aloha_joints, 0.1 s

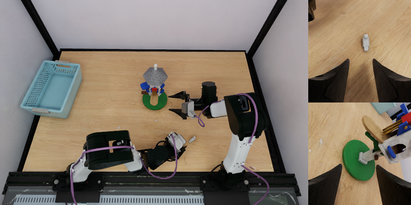R joints 10 112 44 31 -75 -80, 349 -88 81, 4 99 -14, 73 7 68, 60. L joints -78 120 39 68 -25 -5, 166 -134 44, 60 -77 -20, -79 -61 -3, 41. Camera -152 0 963, 50 -1 -87, 0 -100 1
[-1.358, 2.093, 0.679, 1.194, -0.435, -0.081, 0.46, 0.176, 1.957, 0.760, 0.542, -1.316, -1.389, 0.67]

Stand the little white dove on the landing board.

[-1.375, 2.121, 0.699, 1.202, -0.468, -0.100, 0.44, 0.172, 1.955, 0.762, 0.556, -1.321, -1.373, 0.67]
